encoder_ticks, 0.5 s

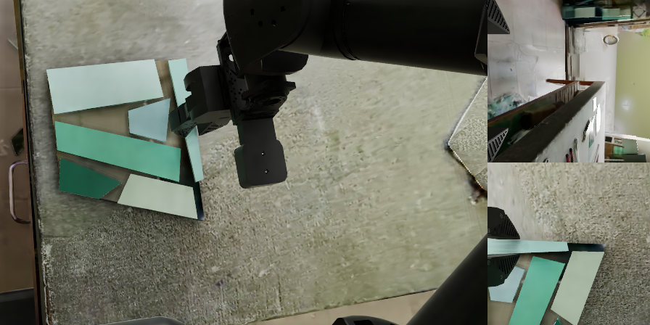R joints 41 -154 -12 -114 10 -29 25, 349 -226 56, -1 0 -100, -7 100 0, 19. L joints 1 10 5 -115 8 36 -9, 584 235 75, 94 -14 -30, -15 -99 1, 108. Camera 158 -1 845, 16 -34 -93, -13 -94 33
2516,299,1913,747,2163,1717,2336,19,2064,2162,2100,735,2140,2456,1940,108

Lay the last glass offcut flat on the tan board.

2548,297,1912,748,2177,1744,2330,9,2064,2162,2100,735,2140,2456,1940,108
